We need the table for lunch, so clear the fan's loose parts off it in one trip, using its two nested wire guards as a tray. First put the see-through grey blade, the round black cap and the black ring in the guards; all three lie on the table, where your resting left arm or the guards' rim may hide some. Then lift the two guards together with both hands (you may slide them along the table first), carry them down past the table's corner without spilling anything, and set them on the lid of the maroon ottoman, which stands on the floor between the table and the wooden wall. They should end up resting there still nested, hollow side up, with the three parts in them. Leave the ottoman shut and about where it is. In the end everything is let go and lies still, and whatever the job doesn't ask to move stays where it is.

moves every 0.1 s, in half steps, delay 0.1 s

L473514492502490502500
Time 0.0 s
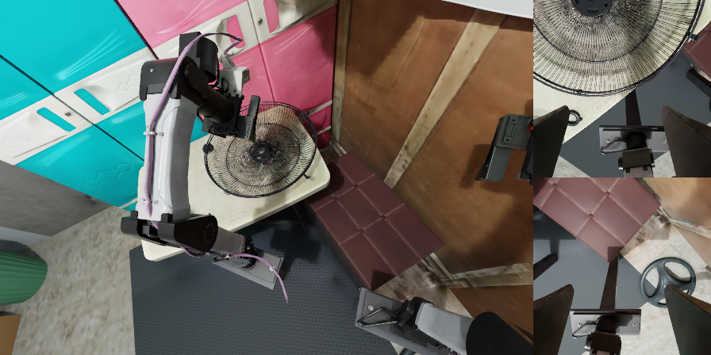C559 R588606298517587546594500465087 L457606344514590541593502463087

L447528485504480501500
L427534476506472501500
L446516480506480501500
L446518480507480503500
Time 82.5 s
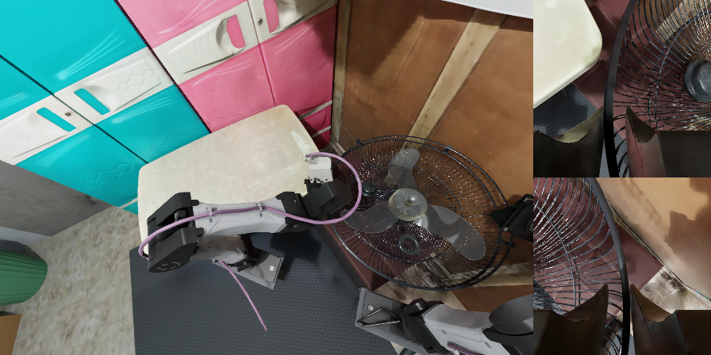C559 R620665299513563576594517470020 L515660323531559575595480476018

R505462540530486495490 L492530500507490505490
R503466538528486498490 L494530499508490506490
R500466537528486498490 L492528500508492506490
R503462538528486498490 L494526499510492506490
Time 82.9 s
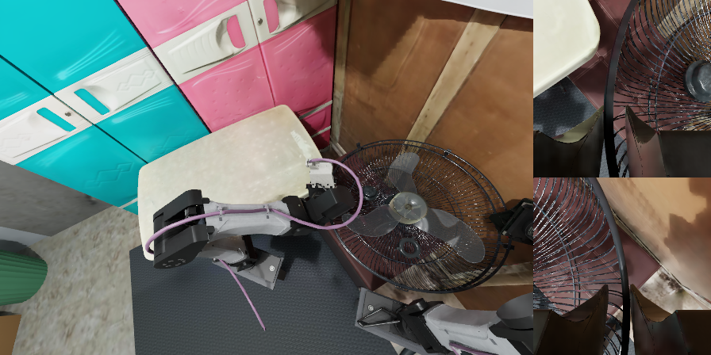C559 R621669298512563577594517471020 L516664321531559575595479477018

R501458541528486498490 L492524502510492506490
R501458541528486498490 L492522502510492506490
R501460539528486498490 L490522502508492508490
R499458541528486498490 L488518503508492508490
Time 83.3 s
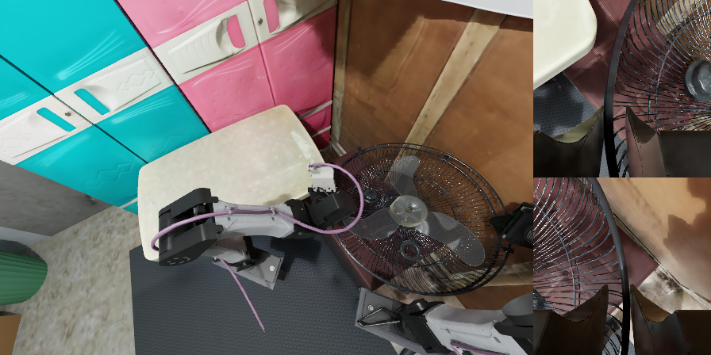C559 R622671296513563577594516471020 L516667320531559575595479477018

R498454544528486498490 L489514505510492506490
R501446547528486498490 L487508507510492506490
R501444547528486498490 L488506509510492506490
R501444547528486498490 L488506509510492506490
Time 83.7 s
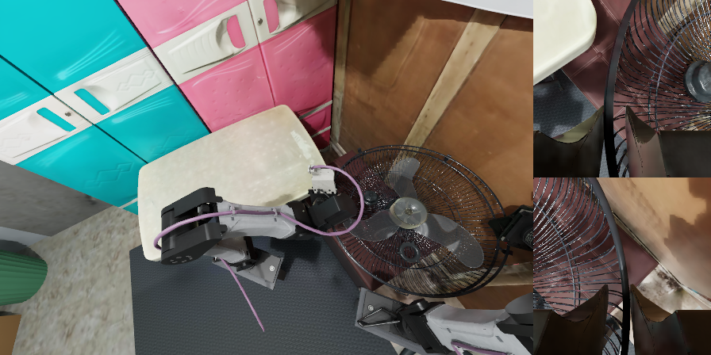C559 R622673295513563577594516471020 L516669319531559574595479477018

R501444547528486498490 L488506509510492506490
R501444547528486498490 L488506509510492506490
R499444548528486498490 L488504509510492506490
R500448543525488500490 L488506509510492508490
R496454538521490501490 L487508507508494508490
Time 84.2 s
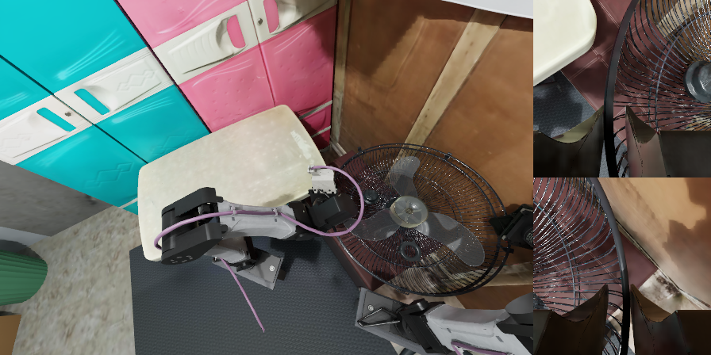C559 R622672297513560579595516473020 L517668320530558576595479478018

R496454538521490501490 L487508507506494509490
R496454538521490501490 L487506507506494509490
R496454538521490501490 L487506507506496509490
R496454536521490501490 L487506507506496509490
R496454536521490501490 L487506507506496509490
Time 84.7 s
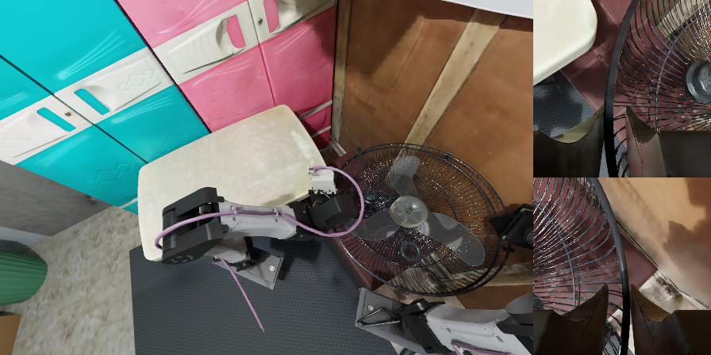C559 R622672297513560579595516473020 L517668319530558576595478479018

R495458534519490502490 L487506507506496509490
R495458532517492502490 L487506507506496509490
R497458531517492502490 L487506507506496509490
R497458531517492502490 L487506507506496509490
R495460532517492504490 L487506507506496509490
R495460532517492504490 L487506507506496509490
R497460531517492504490 L487506507506496509490
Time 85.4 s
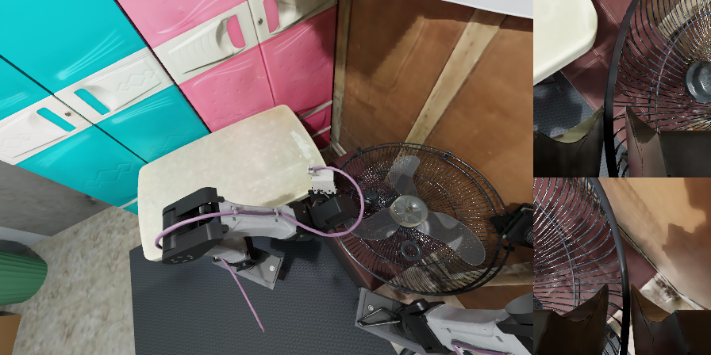C559 R623671297512559580595515474020 L517669320530558576595478479018

R497460531517492504490 L489504507506496509490
R496460530517492504490 L489502507506498507490
R496460530517492502490 L490500509506498507490
R496460530517492502490 L490500509504498507490
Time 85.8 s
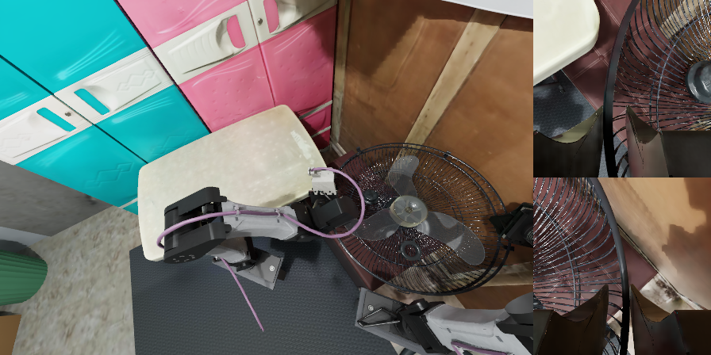C559 R622671298512559580595515474020 L516669319529558577596480480019

R496460530517492504490 L490500509506498507490
R502480528517492504490 L495524507503498505490
R507500529517492502490 L500548508504498507490
R504524526515492505490 L497574505502498508490
R495542522512494508490 L490588502500500508490
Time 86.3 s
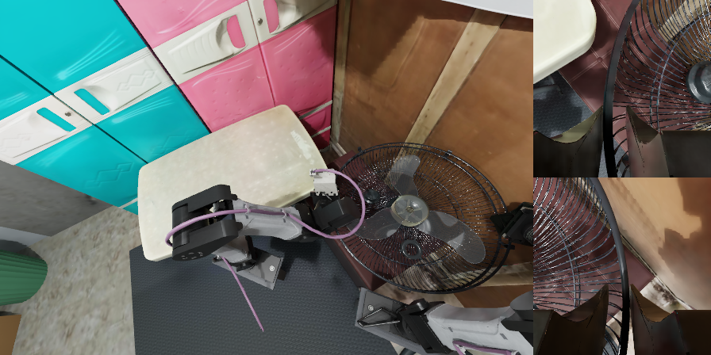C559 R625673299513557581596514475020 L518673320529556578596479480019

R488554517510494510490 L481596498498500511490
R480568513509494512490 L475600498499500513490
R477548509507496515490 L473572498499500515490
R477552507506498515490 L473572498497500513490
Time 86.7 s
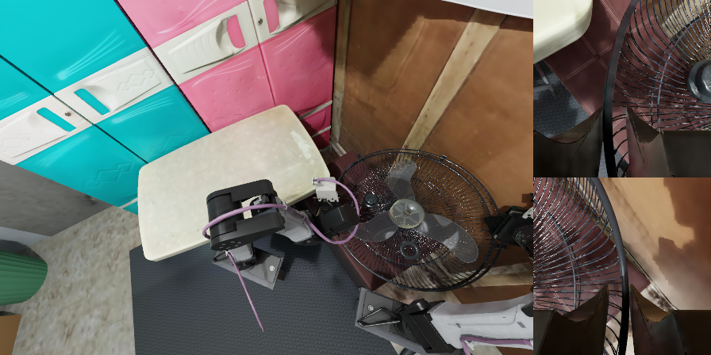C559 R626683300512556582597512477018 L519687321529556578596478481019

R482554510507498511483 L481574498498500509490
R484540512509498510483 L482560500500500508490
R481552506505498513483 L479568497498502509490
R483558508507498511490 L481574498498502509490
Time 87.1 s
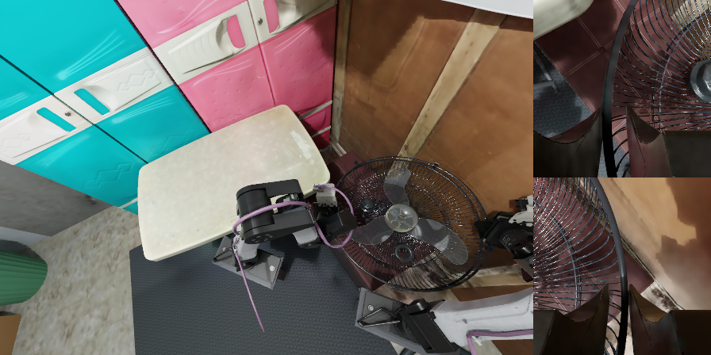C559 R626694300512556582596513477018 L519698321528557577596479480020

R481566508507498511490 L481582498498500509490
R481574506505498511490 L481586496496500509490
R485570506507498511490 L485588499498500509490
R487568507506498509490 L488586501498500509490
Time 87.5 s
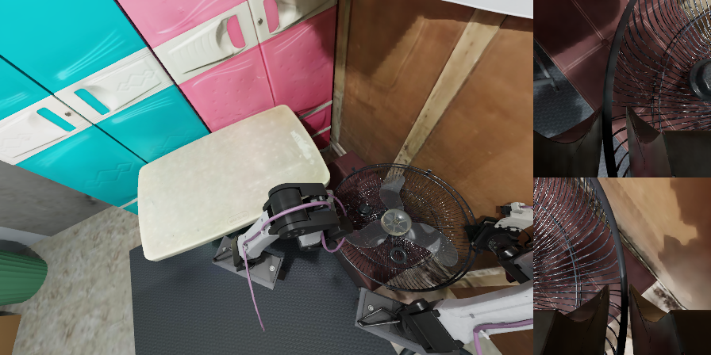C559 R625706300511557582596514477018 L518709320528557577596479480020

R490570510506498509490 L490584500497500507490
R492570512508498508490 L492582502
R493568514508498508490 L494582501
R493570514508498508490 L494582501
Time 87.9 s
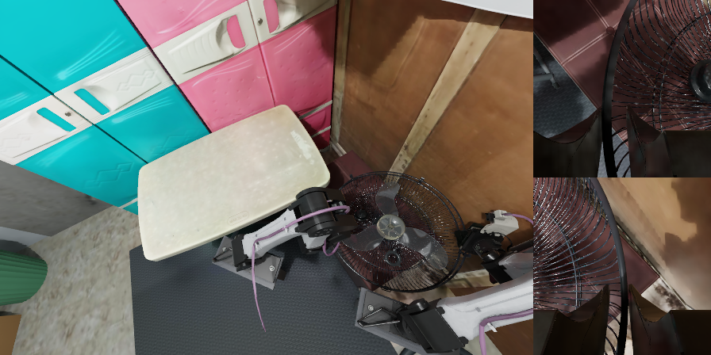C559 R624720299511558581596514476017 L518724320527558576596481481020

R493570514506498509490 L494582501
R491572512506498509490 L492582502
R491572512506498509490 L492582500497500505490
R489574513506498507490 L490584500
